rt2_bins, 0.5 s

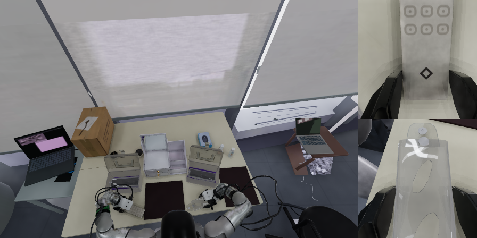R 194 -145 17, -19 70 -68, 96 27 0, 55. L 199 306 15, -10 -26 -96, -92 39 0, 44. Camera -46 6 1071, 65 -4 -76, -7 -100 0

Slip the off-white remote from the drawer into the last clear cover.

0 129 143 139 128 129 119 130 130 121 155 129 126 138 167
